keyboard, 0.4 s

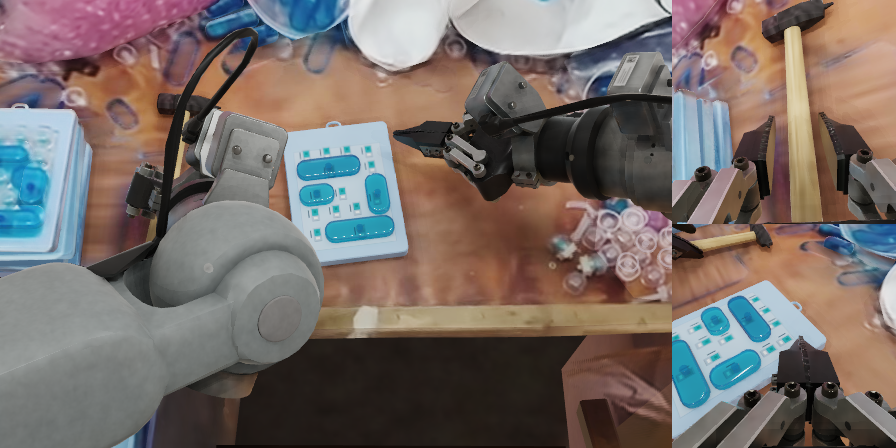R 48 667 400, -75 53 40, 47 0 88, 0. L -154 686 367, -33 74 59, 88 47 -10, 28. Camera 708, -1 90 43, 100 1 0

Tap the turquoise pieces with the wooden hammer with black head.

L> f7 w4 x11
